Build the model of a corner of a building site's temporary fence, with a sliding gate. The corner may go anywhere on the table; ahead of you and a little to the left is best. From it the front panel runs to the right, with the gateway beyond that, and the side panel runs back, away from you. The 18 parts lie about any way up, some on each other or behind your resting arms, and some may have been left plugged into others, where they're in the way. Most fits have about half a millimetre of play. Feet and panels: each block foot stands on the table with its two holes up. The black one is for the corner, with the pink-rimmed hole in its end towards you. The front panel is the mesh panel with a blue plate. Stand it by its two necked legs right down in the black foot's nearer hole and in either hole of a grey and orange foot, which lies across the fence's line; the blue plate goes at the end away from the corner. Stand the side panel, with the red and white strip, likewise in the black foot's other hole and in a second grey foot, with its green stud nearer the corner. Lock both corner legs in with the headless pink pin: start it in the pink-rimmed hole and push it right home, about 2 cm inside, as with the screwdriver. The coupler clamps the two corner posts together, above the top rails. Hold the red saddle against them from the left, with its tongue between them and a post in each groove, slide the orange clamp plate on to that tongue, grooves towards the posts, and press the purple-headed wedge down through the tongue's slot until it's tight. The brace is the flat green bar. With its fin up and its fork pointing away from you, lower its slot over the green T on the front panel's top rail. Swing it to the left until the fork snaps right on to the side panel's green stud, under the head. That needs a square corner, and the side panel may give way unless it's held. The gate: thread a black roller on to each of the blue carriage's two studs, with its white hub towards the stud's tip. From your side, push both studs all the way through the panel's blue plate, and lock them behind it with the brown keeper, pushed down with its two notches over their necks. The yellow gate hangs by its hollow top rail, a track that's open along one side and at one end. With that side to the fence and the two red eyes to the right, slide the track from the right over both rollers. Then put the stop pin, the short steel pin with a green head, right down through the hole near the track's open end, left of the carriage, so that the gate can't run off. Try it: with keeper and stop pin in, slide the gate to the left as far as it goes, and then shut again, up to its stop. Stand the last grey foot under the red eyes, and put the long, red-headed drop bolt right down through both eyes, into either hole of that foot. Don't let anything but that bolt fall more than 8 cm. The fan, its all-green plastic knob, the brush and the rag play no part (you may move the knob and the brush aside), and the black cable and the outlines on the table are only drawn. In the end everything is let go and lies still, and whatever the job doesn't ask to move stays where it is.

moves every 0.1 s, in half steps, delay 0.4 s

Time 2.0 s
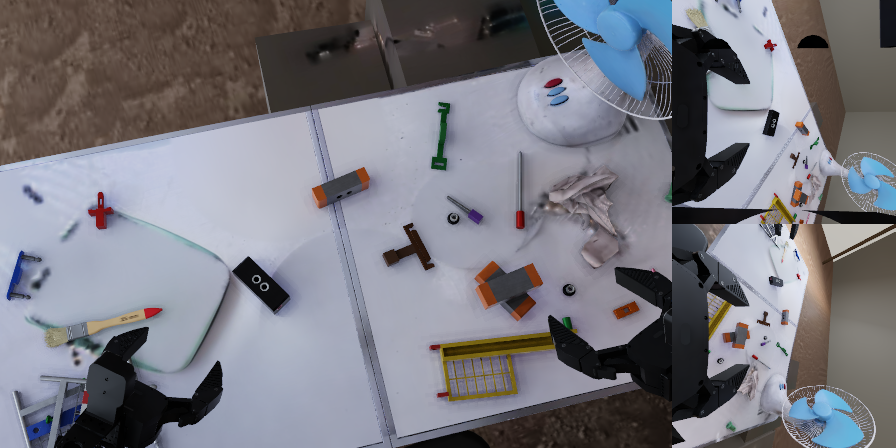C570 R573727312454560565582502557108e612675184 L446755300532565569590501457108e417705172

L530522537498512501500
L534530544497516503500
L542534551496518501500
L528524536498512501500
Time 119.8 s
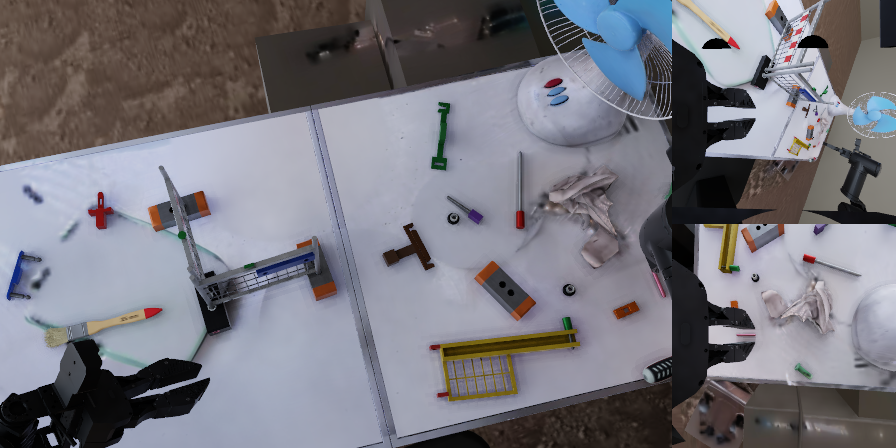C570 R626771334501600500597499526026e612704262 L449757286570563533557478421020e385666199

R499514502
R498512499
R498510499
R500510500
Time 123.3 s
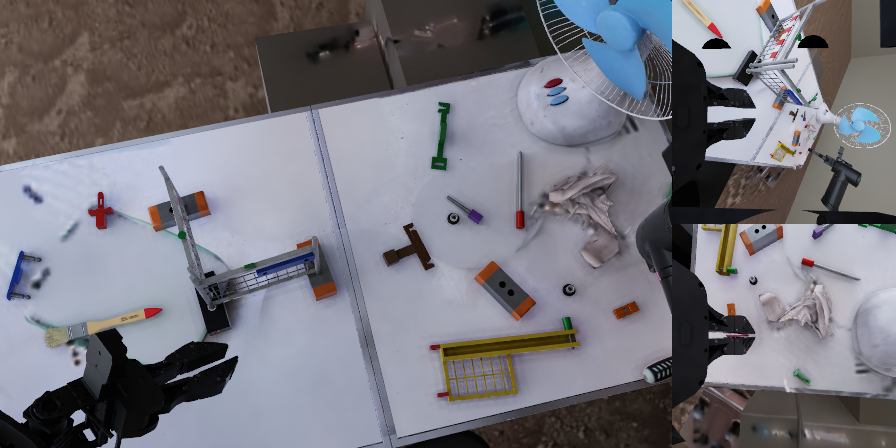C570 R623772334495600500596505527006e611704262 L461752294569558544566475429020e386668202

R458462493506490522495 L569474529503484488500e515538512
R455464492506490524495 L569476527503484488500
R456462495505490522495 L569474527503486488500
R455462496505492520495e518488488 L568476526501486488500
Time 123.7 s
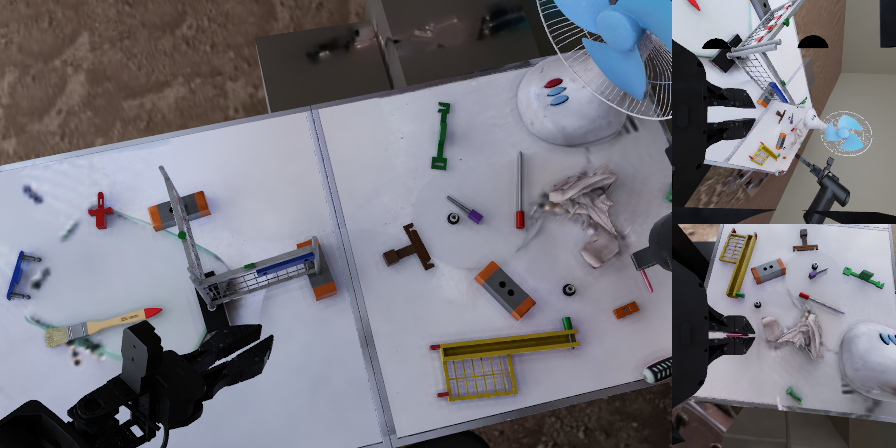C570 R613765333480598503592518533006e616702258 L474747300567552553572471437020e387672205

R455464496505492520495 L567474528503484488500
R455466496505492522495 L568476526503484488500
R449470499504490524495 L570476525502484486500
R446472502504492524495 L568476526502484486500e540558521
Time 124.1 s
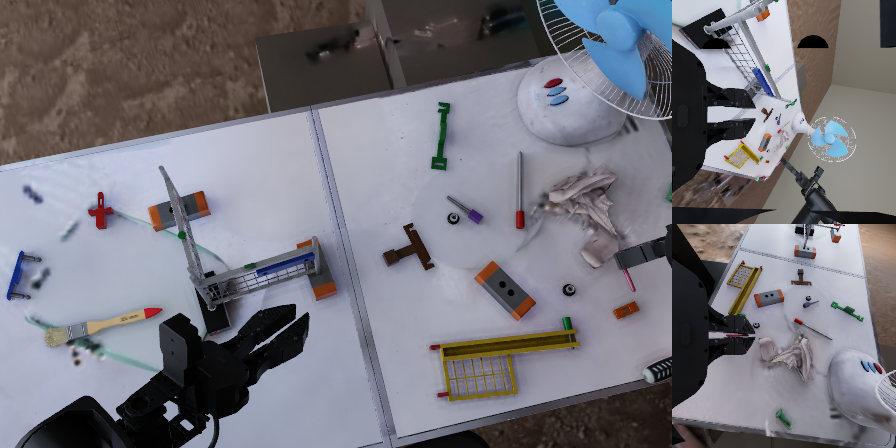C570 R603758331463593504586533540006e619700255 L486743307564546562577467445020e391680209

R445472504504492524495e502498499 L565476528503484488500e546560521
R442472509506492524495e501498504 L563478529503484488500
R445472512504492524495 L564476531501484488500
R441476511504494524495 L563478529501484488500
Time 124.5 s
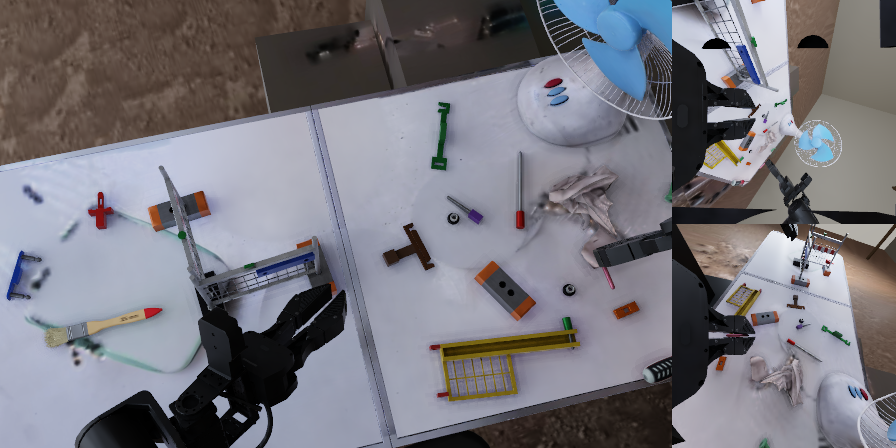C570 R593752330448585503577545546006e620700254 L499738313559539570580462454020e396688216

R435478512502494525495 L539486517502490492500
R427478510501492529495e488506513 L514500504e515516498
R439480511502492523495e496500514 L498504501
R447478511503494521495
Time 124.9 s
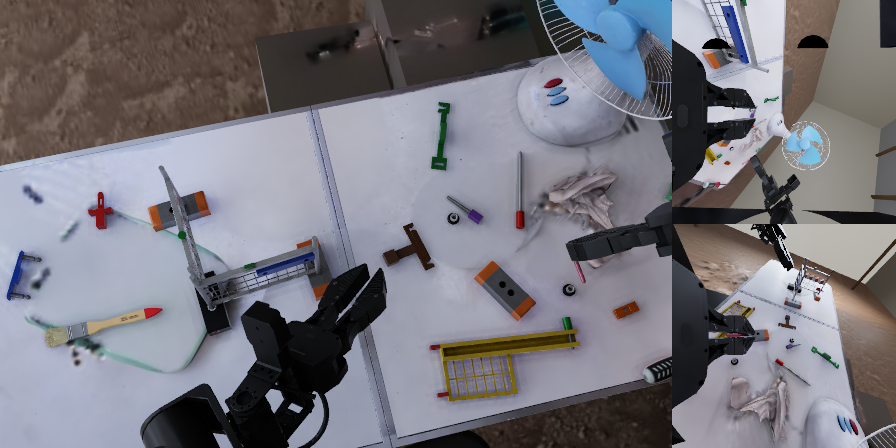C570 R581747332434575501565556551006e619701255 L512733319553534578582456463020e405698221

R437476510504492526495
R438480508502492525495
R438482508502492525495e490502516
R433478511501492527495e492500516
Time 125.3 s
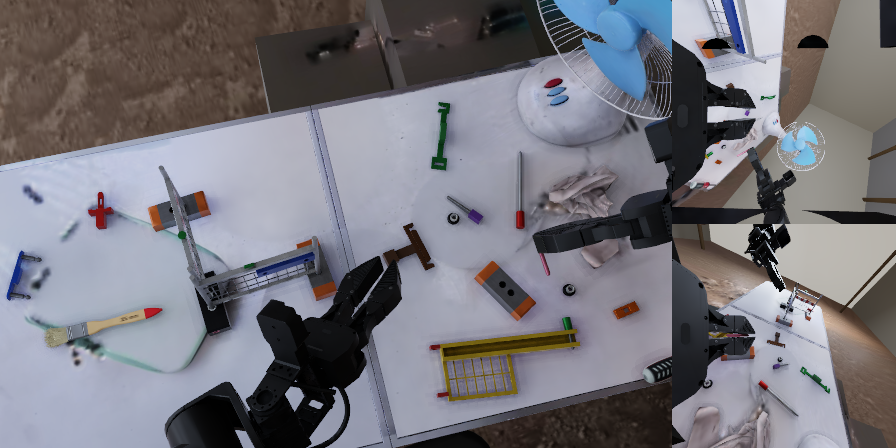C570 R568743333421562498551566555006e616702257 L515732321551532580582454466020e410702222

R446482508501494521495
R442480507505496520495
R432478507506496524495
R437480504505496522495e482510506
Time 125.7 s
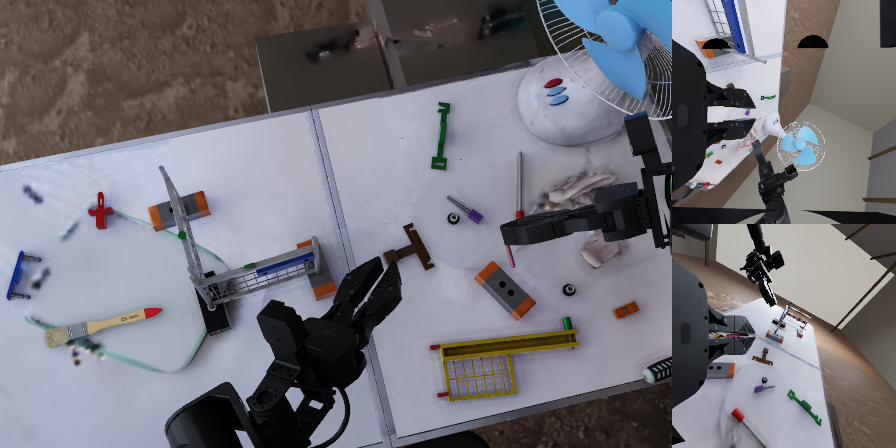C570 R554739335411546494535574558006e611705260 L515732321551532580582454466020e410702222

R437480502508498519495e485510496
R438482500512500516495
R433480497512500518495
R455486496510500511495
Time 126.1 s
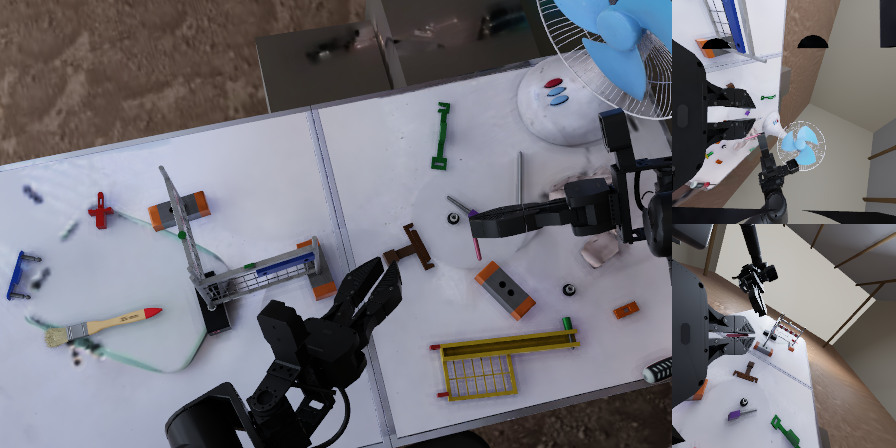C570 R542735336406532492521577561006e606708261 L515732321551532580582454466020e410702222

R464488497508502508495
R466488497508502508495
R466488495506502508495
R474490497507502506495
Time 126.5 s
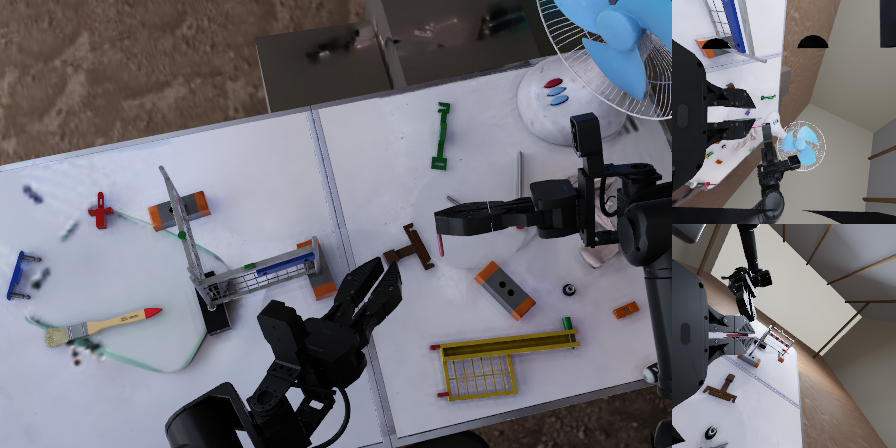C570 R530732336403522494512574566006e601711260 L515732321551532580582454466020e410702222

R480492497507502506495
R484496498
R488496499503502503495
R490494499
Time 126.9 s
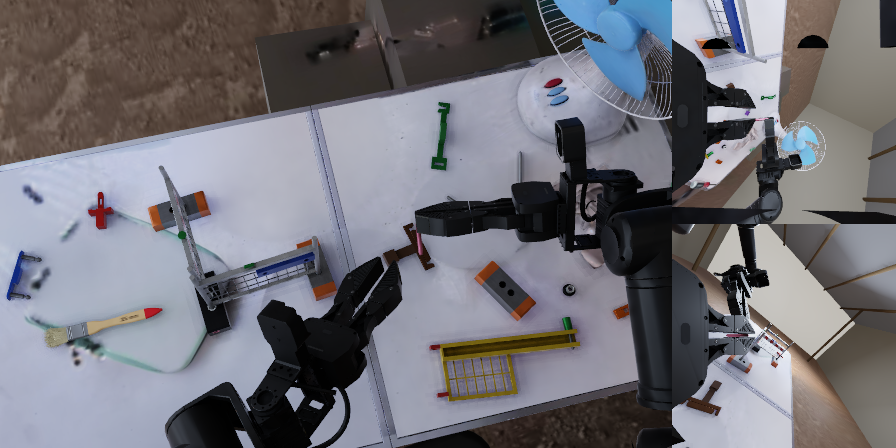C570 R523730336402517496509571569006e596714257 L515732321551532580582454466020e410702222

R490496499504500501495e505500495
R490496499504500501495e507498496
R491500496501500502495
R495500497
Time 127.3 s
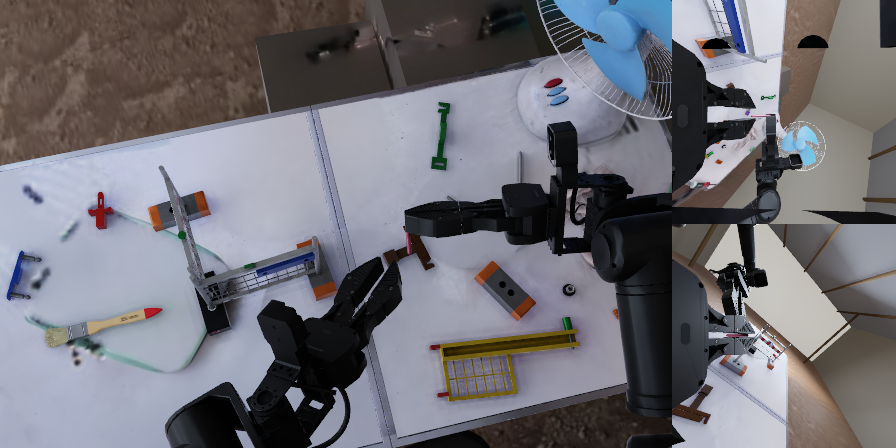C570 R520729336401514497508570571006e594715256 L515732321551532580582454466020e410702222

hold
hold
hold
hold
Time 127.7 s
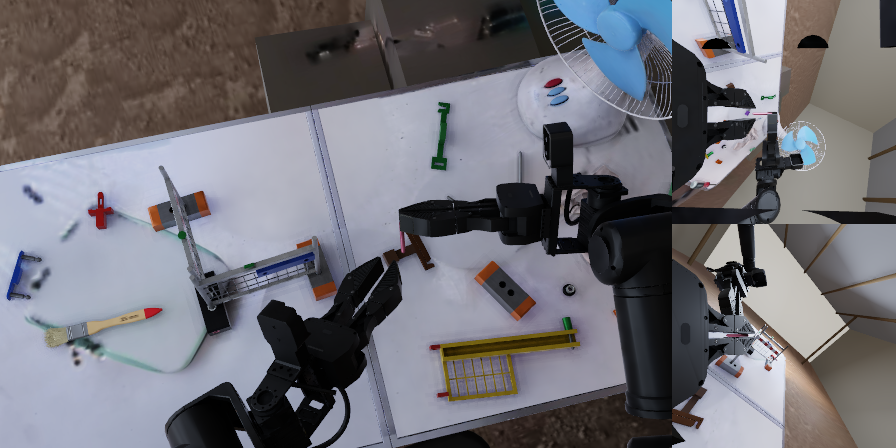C570 R518728336401513497507568573006e594715255 L515732321551532580582454466020e410702222

L509506513
L517510523498500501500
L516510527
L506502522
L506504516
L509504515
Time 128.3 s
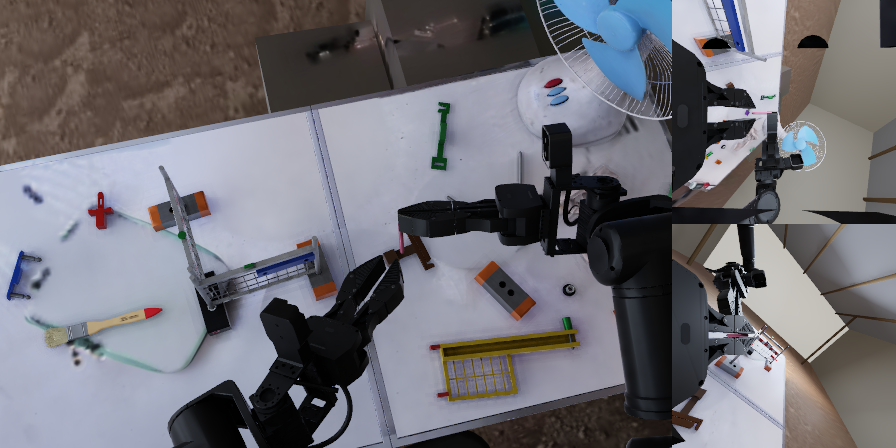C570 R518728335401513497507569572006e594715255 L516733322552533579582454466020e411703223

L507504514
L503502511
L504502509
L504502509
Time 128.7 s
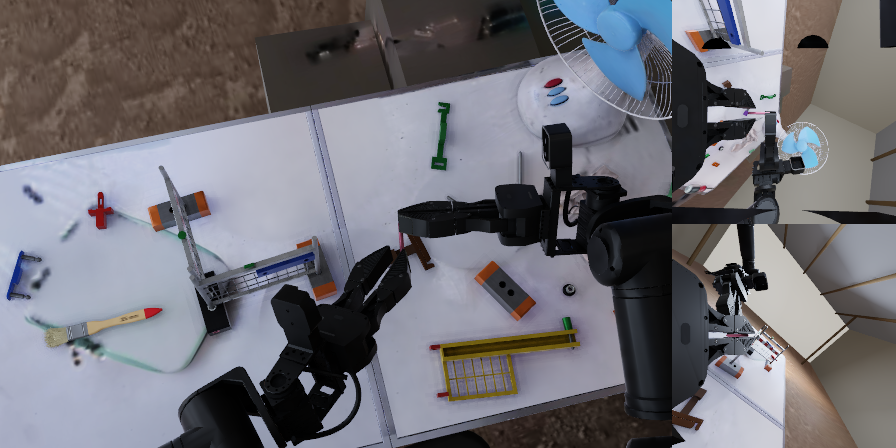C570 R518728335401513497507569572006e594715255 L518734325551533579582454466020e414704226

L505502512
L503502511
L502500507500500500480
L499500502500500500480
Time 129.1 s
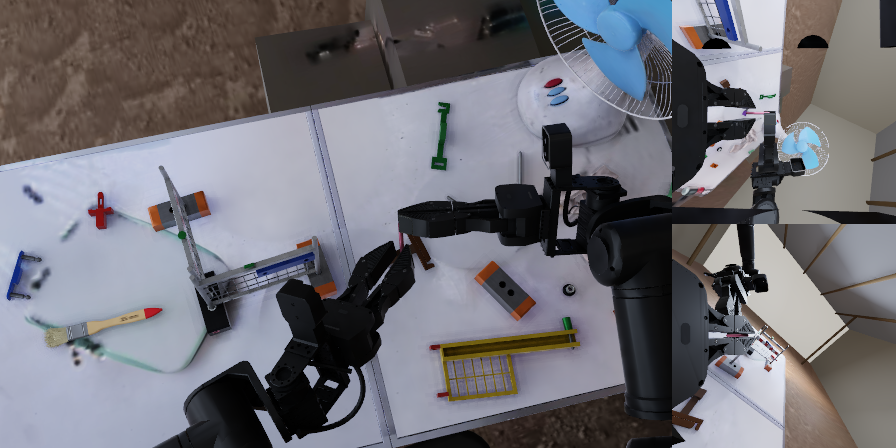C570 R518728335401513497507569572006e594715255 L520735327551533579582454466020e415705227

L499498502500500500486
hold
hold
hold
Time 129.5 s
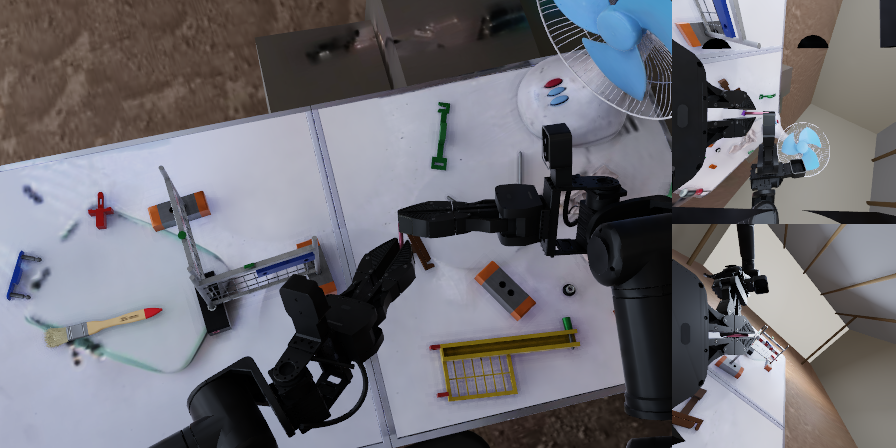C570 R518728335401513497507569572005e594715255 L520736329551533579582454466010e416705228

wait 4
R500500500500500500514
R500500500500500500512
R500500500500500500510
hold
hold
hold
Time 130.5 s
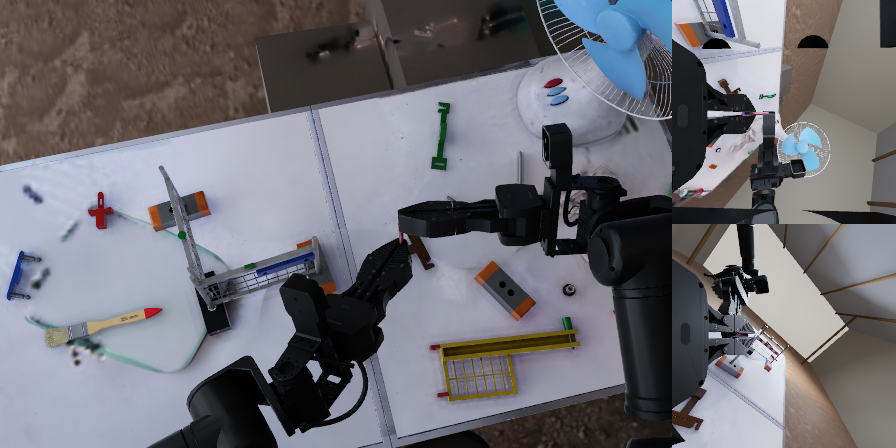C570 R518728335401513498507569572009e594715255 L520736329551534579582454466005e416705229

hold
R516498500
R531496500
R539498502
R524500502
R518502503
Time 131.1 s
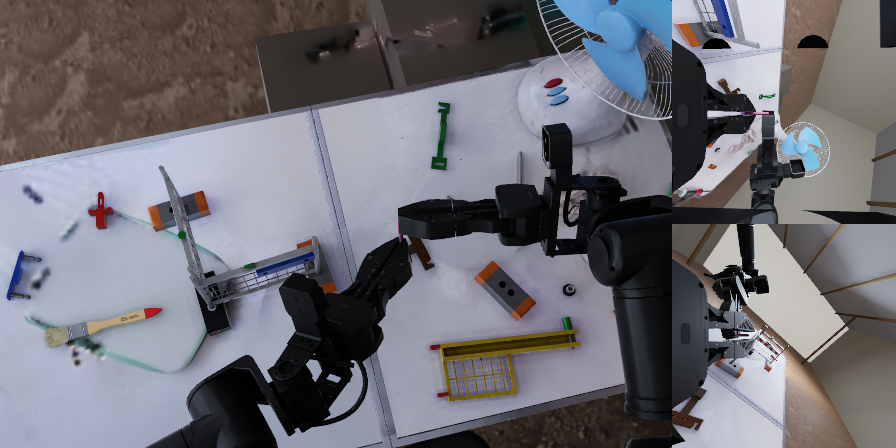C570 R518728335401512497507569572016e594715255 L520736329551533579582454466005e416705229

R518500501
R520500501
R518500503
R514500502
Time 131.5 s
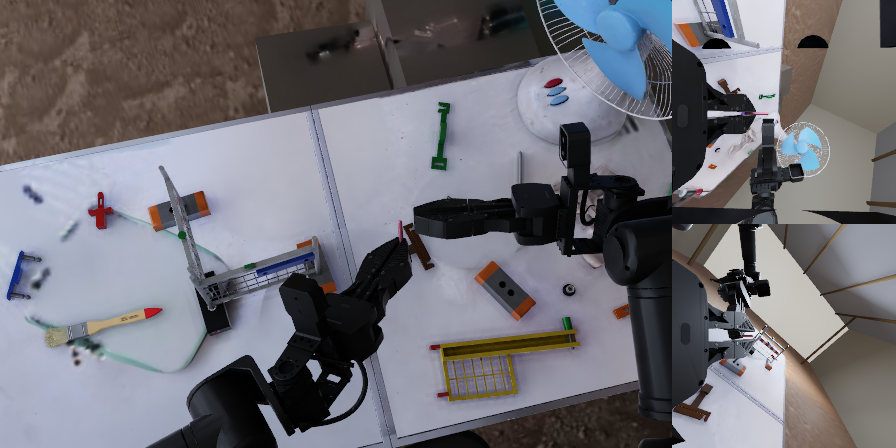C570 R523727335401512497507568573016e597714255 L520736329551533579582454466005e416705229

R514500502
R514500502
R514502502
R510502501
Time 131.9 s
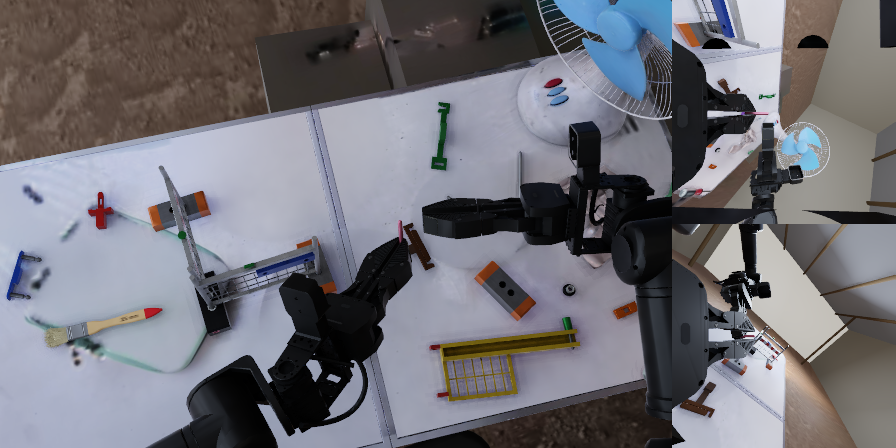C570 R526726335401512497507568573016e598713255 L520736329551533579582454466005e416705229

R506502502
hold
hold
hold
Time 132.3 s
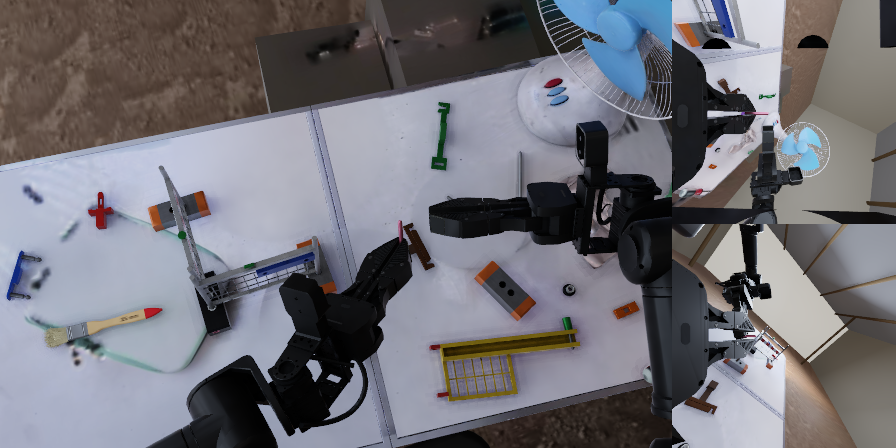C570 R528726335401513497507568573016e600713255 L520736329551533579582454466005e416705228

R492516490509496496500 L476514488491496504496
R481532478517492492500 L452530477481492508496
R474544466517488490500 L439536471479492509496
R479528476512492493500 L461520482486496505496
R479528476512492493500 L461520483486494505496
R476534475517490492500 L450528478482492506496e481492472
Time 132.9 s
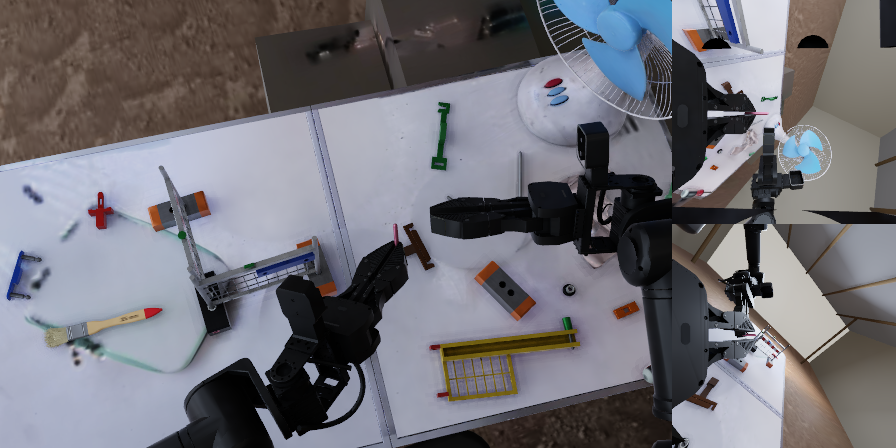C570 R528728335401515497507565576016e600713254 L517738327549538578584454470006e415704227

R471542468517488492500 L441534474480490507496e476490467
R481530476510492494500 L461520482486494505496
R481528476510492494500 L464520480486496505496
R479534476515492491500 L450530476481492508496
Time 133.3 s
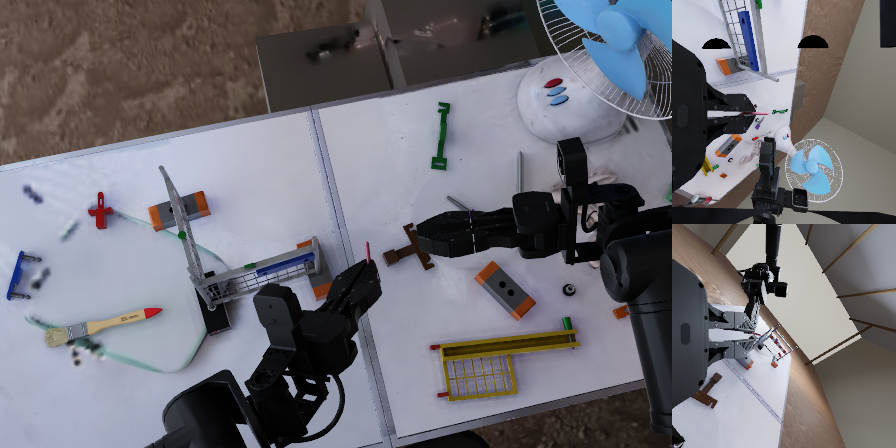C570 R524734331402521493506555583016e600713251 L508744322543550575587455480006e409701223

R475540471517490492500 L438534475479490509496
R481526476510492494500 L461520483488494505496
R481528476510492494500 L458520485488494505496
R479534476515492491500 L450530476481492508496
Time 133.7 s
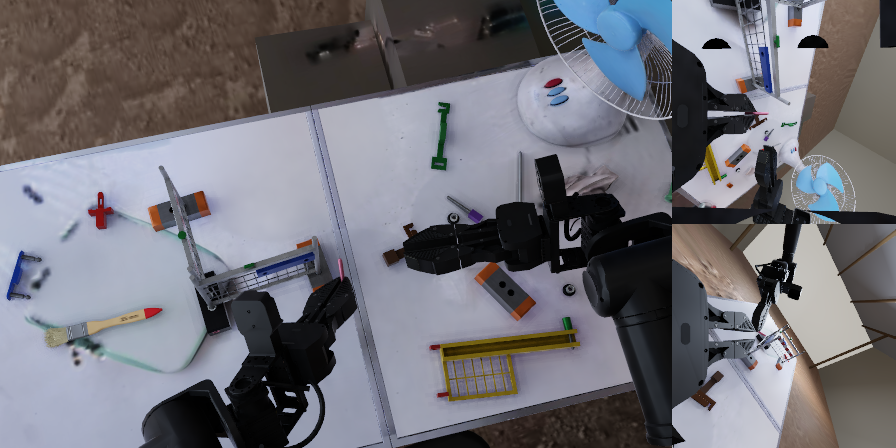C570 R520740326404527490503546589016e600714248 L498750318537561570589456490006e405699219

R475540469517490490500 L439534473479492509496e487490478
R481528476512492495500 L462518486486496505496e492496483
R481526478510492494500 L459522483486494505496
R479534476514490493500 L448532476481492508496
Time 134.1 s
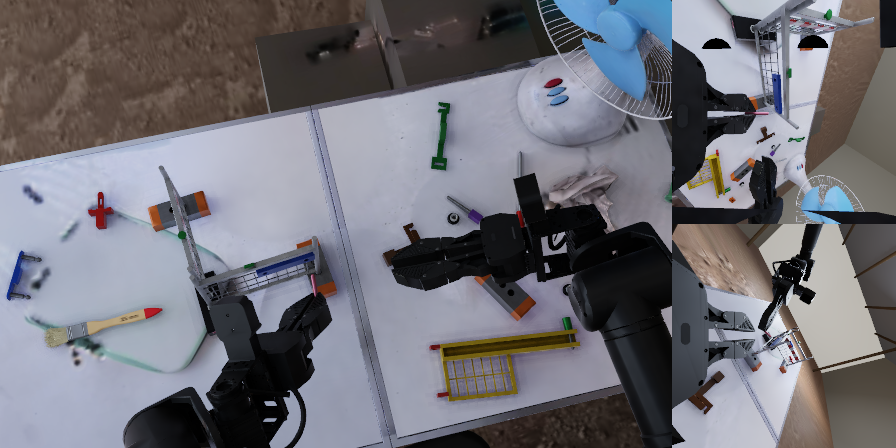C570 R517746322406533487500537593016e600714246 L489756313530570564592460501006e402696216

R475538469517488492500 L437538471479490509496
R483528477510494494500 L457522484486492507496
R483528479510494494500 L456522486486494507496
R478534475517490492500 L447530480482492506496
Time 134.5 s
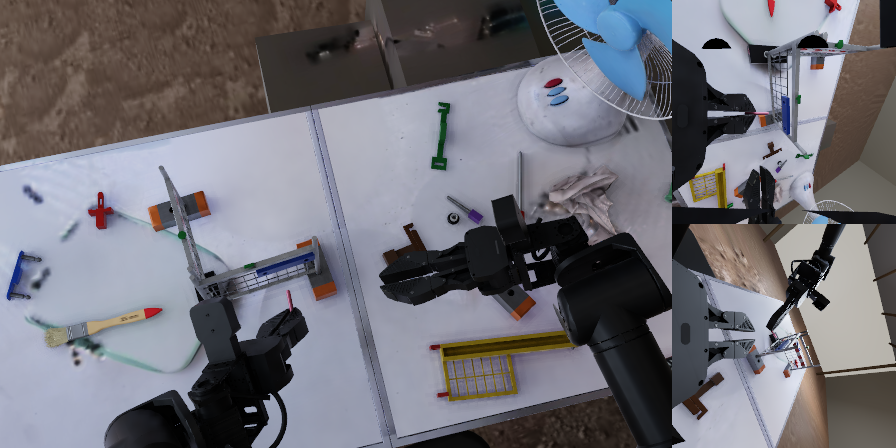C570 R513752318409539486496527596016e600714244 L480762308525579556593464510006e400694213

R473540468517488492500 L435534479481490509496
R482530475510492494500 L455524484486494507496
R487524480508494494500 L464518488488496505496e500502492
R486522484510494494500 L464518488488494505496e500502492
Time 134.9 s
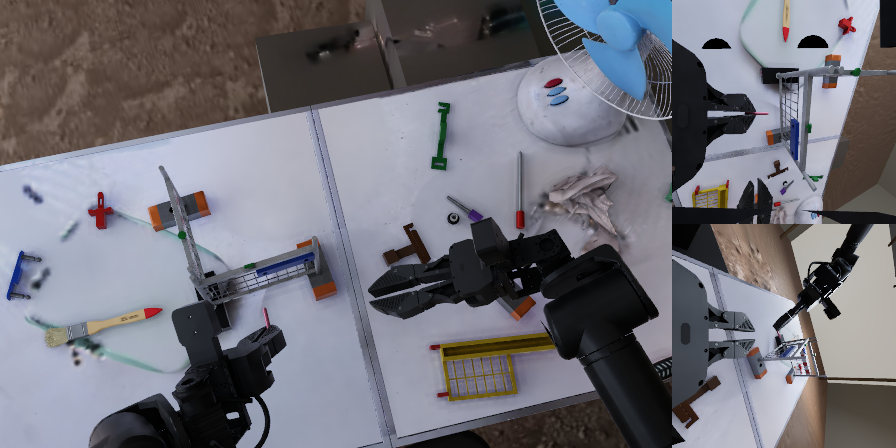C570 R509758314412545485492517598016e600714243 L471767303518586547594470519006e398692212

R486520482509494496500 L468518487491494504496
R490518485507496496500 L476516489493496502496
R493516488505496497500 L478514490493496502496
R492512490503496497500 L481510493493498502496
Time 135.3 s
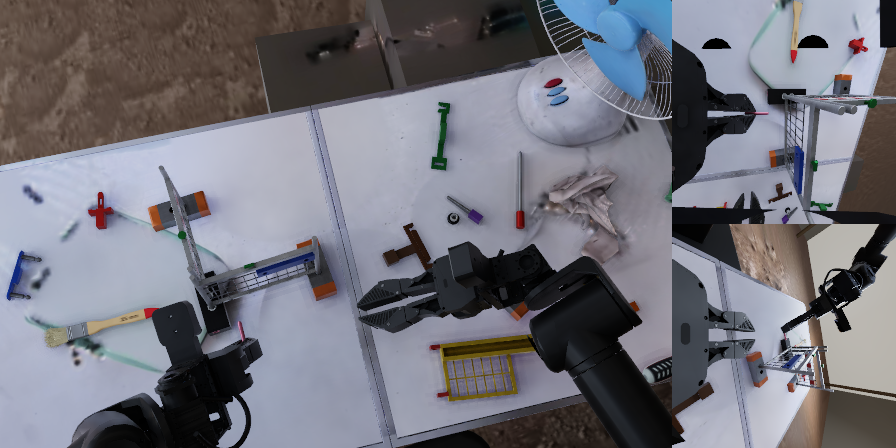C570 R506764310415550485487509599016e600714242 L462772299512592538594477526006e397691211

R494512492503498497500 L483508493495498503496
R493506494 L484506498495498503496
R493504494504498499500 L486506496
R494506492 L488506499498498501496
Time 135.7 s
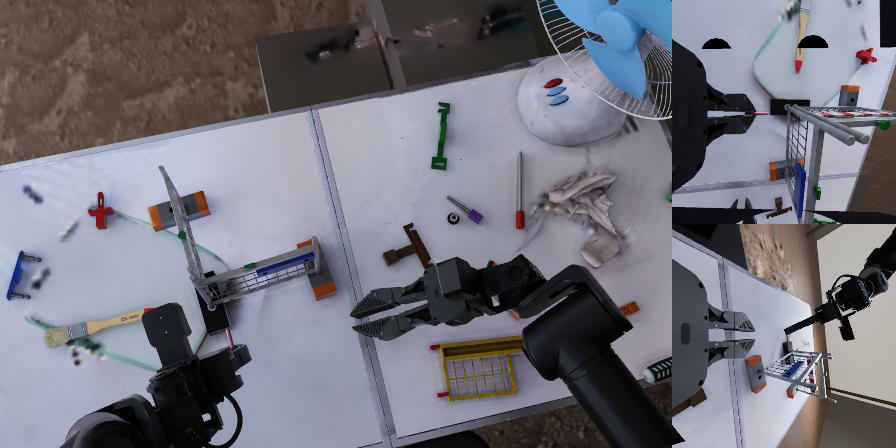C570 R504767308416553484484504599016e600715241 L458775297510594534593479530006e396690210

R494506492502496499500 L488506497
R495506495 L488504497498498501496
R497504497 L492504498
L496502501
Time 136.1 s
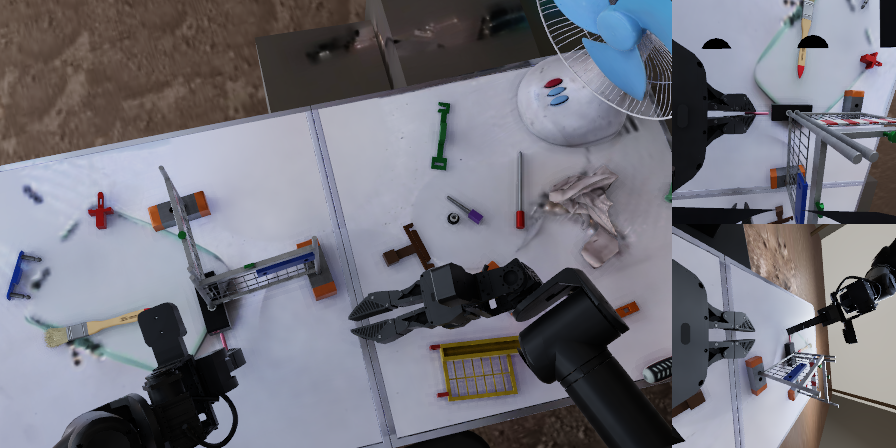C570 R503768307417554485484502599016e600715241 L455776296508595531593482531006e396690210

hold
hold
hold
hold
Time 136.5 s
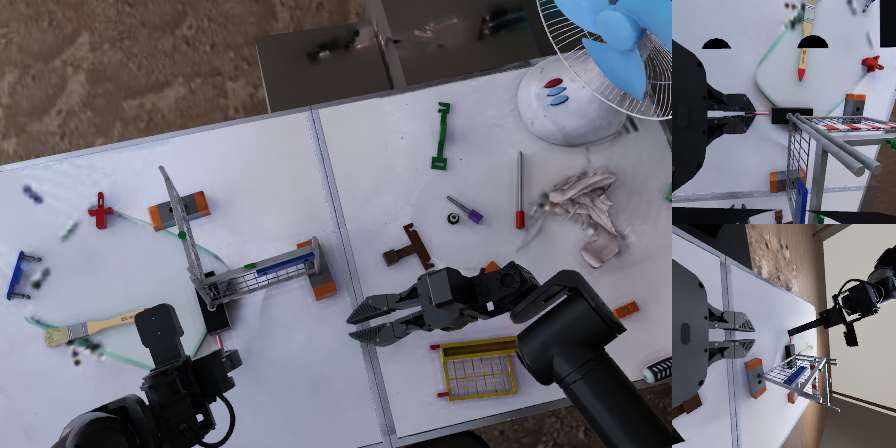C570 R503769306418555484482502598016e600715241 L454777295508595530593482532006e396690210

hold
hold
L499500504
L497498505
L497498503
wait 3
L499500502500502500509
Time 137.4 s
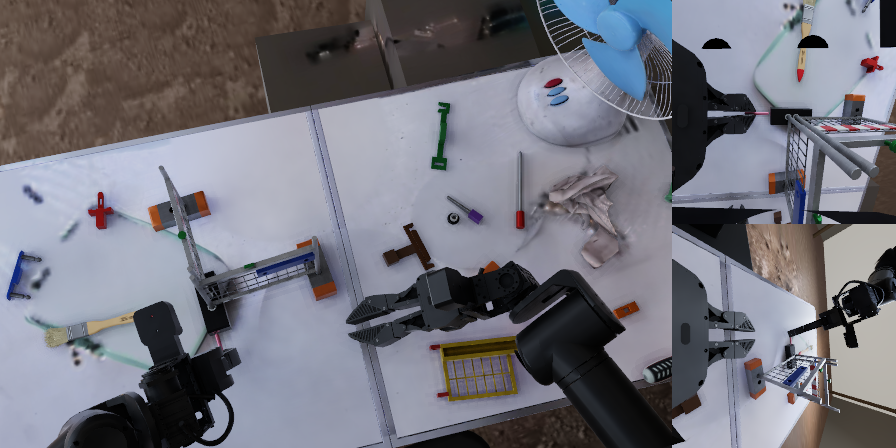C570 R503769306418555484482502598016e600715241 L454777296507595530593483532006e396690211

L497500505
L496500509
L498500508
L499500510
L497500510
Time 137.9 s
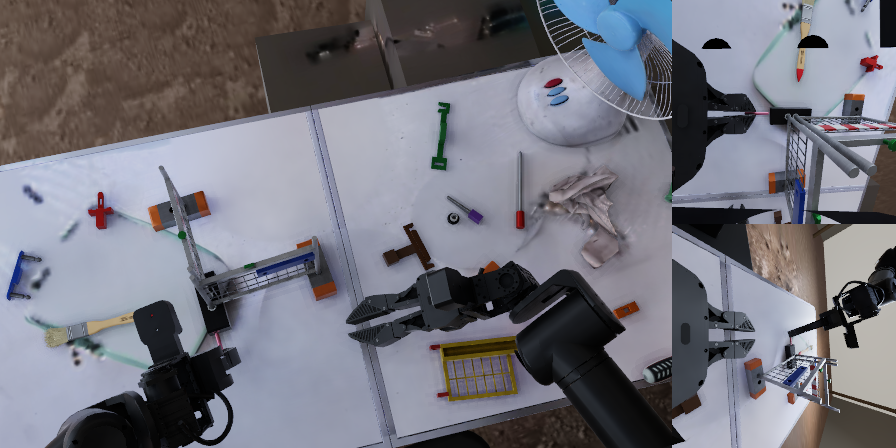C570 R503769306418555484482502598016e600715241 L453777296508595530593483532006e396690211

L497498510
L497498510
L498500506
hold
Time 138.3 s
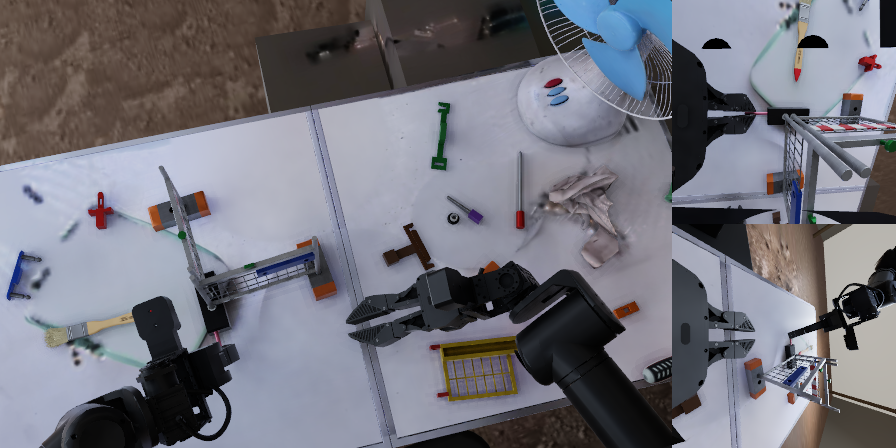C570 R503769306418555484482502598016e600715241 L453777298508595530593483532006e396690212

hold
hold
L498498508500500500490
L494498515
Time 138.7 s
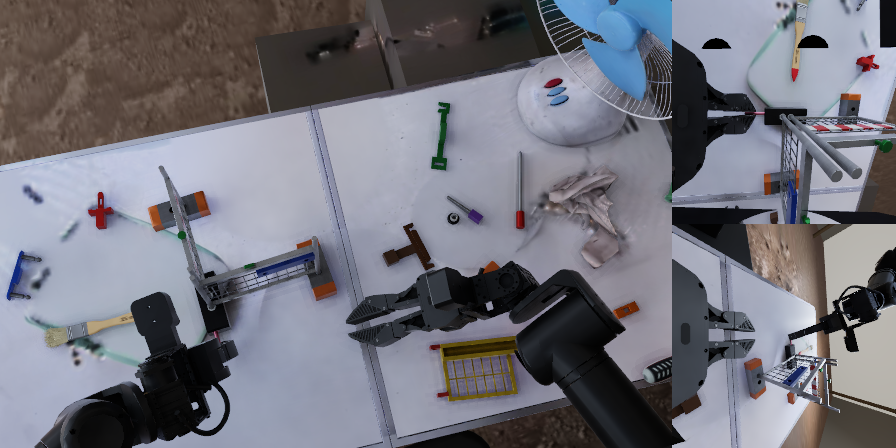C570 R503769306418555484482502598016e600715241 L452777299508595530593483532006e396690212

L493498519498500499495
L493498519
L494498513498500499514
L498498506498500499510
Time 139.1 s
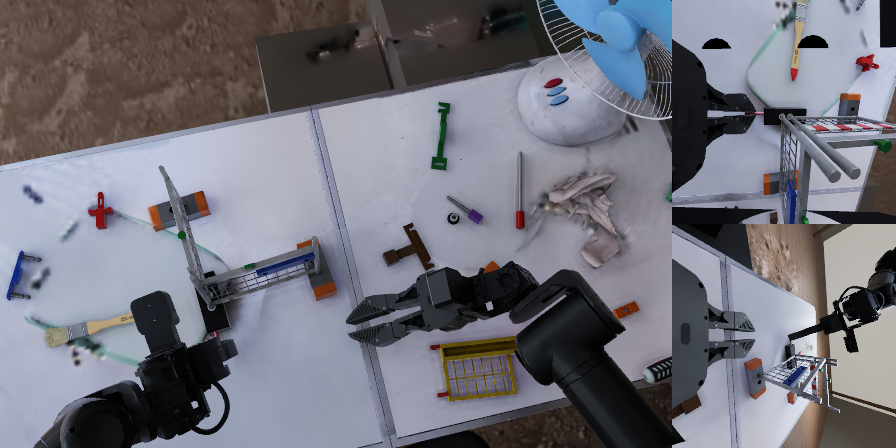C570 R503769306418555484482502598016e600715241 L452777300508595530593483532006e397690213

L499498502500500500508
hold
hold
hold
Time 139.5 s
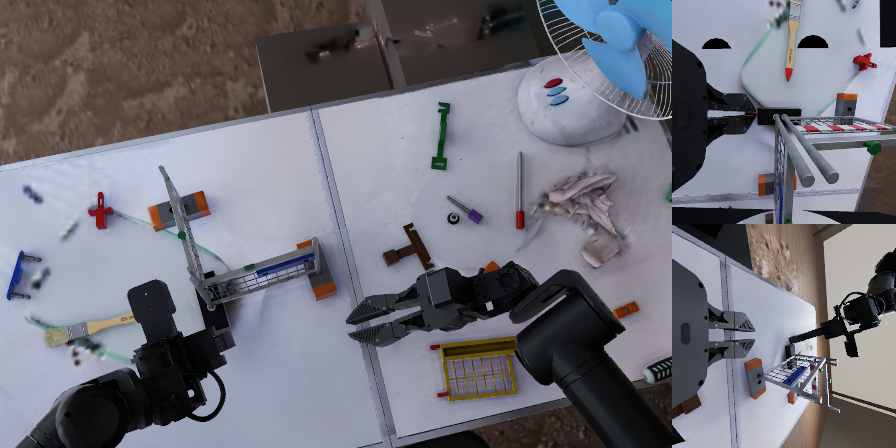C570 R503769306418555484482502598016e600715241 L451777302508596528593483532010e397690215

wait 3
L506496485
L510492470
L511498468498502508500
L509504475496502515500
L513510483494500521500
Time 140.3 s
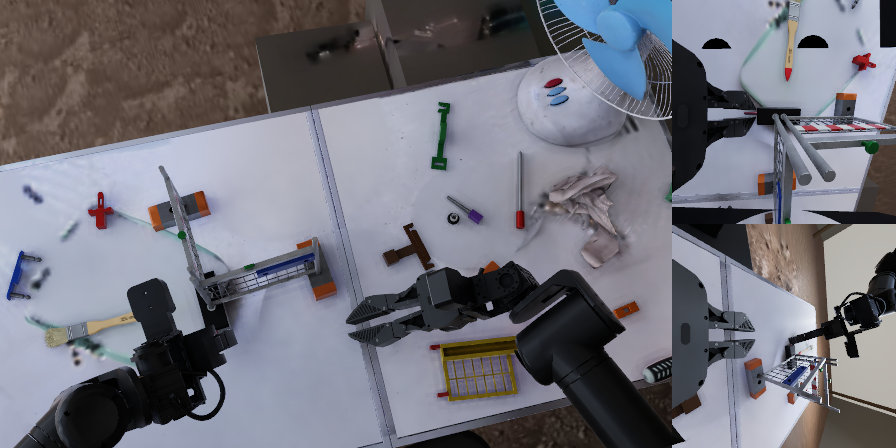C570 R503769306418555484482502598016e600715241 L451777302508596528593483532014e397690215

L514516487493500525500
L512512493496502514486
L507506498497500503486
L496502501499500502491
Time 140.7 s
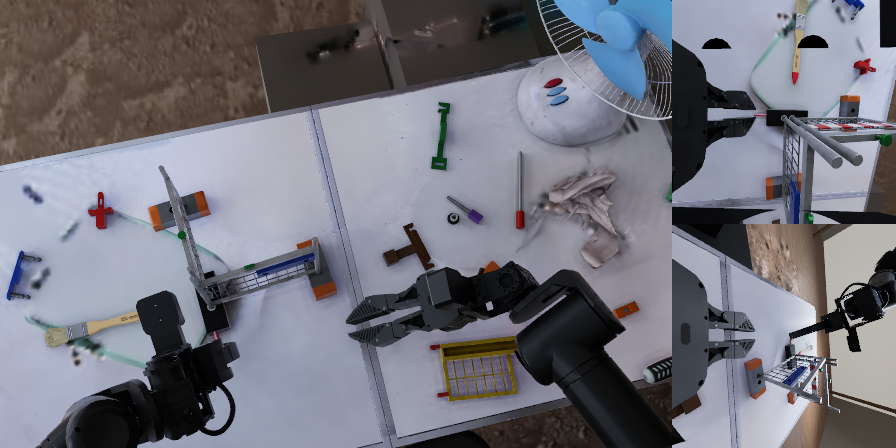C570 R503769306418555484482502598016e600715241 L452776297500596527594491532014e397691214

hold
hold
hold
L498500508
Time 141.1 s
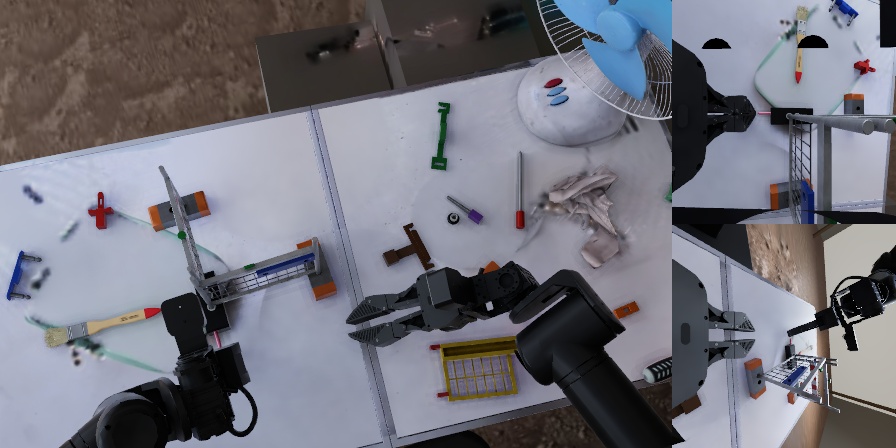C570 R503769306418555484482502598016e600715241 L453778296492597524595500532000e400694217

L496500514
L495500519
L495500519
L495498519
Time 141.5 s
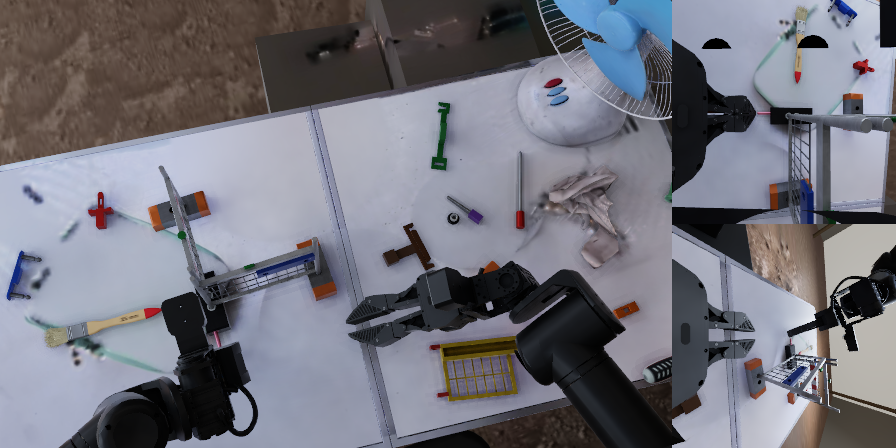C570 R503769306418555484482502598016e600715241 L453778296491597525595500532000e400694217

L495498517
L496498515
L496498514
L499500512
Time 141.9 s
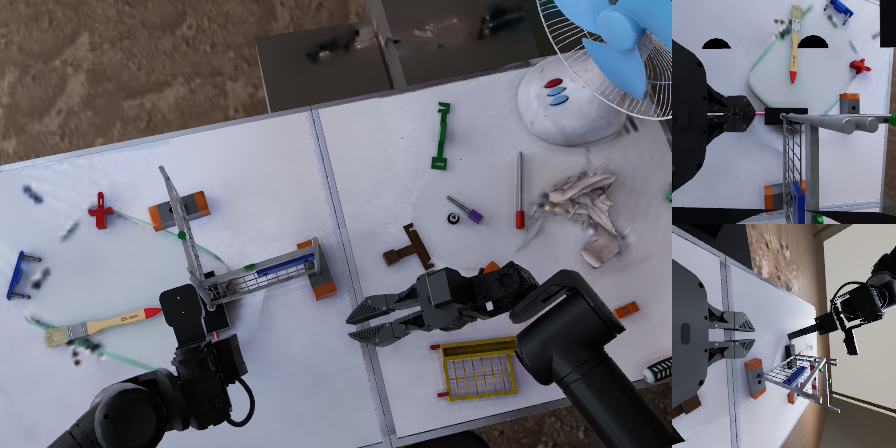C570 R503769306418555484482502598016e600715241 L452778299491597524595501532000e401694219

L497500512
L497500512
L498498508
L501498504
